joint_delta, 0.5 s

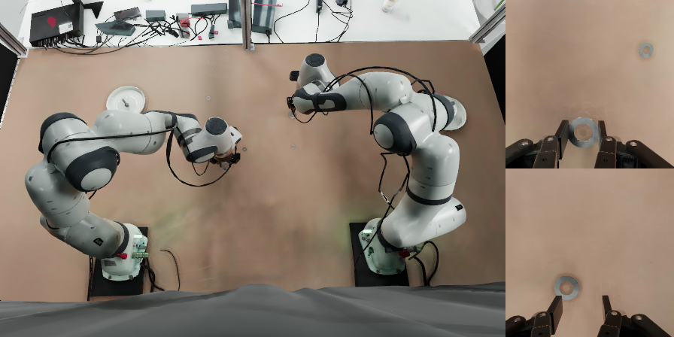R joints 19 35 9 -106 -7 140 30, 571 -229 55, -1 1 -100, 1 -100 -1, 48. L joints -28 20 -24 -133 15 150 -63, 312 113 58, -2 0 -100, 0 -100 0, 36. Camera -143 -3 1309, 33 0 -95, -2 -100 -1

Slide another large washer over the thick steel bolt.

R529537491533485503533499 L458563532544548518441490
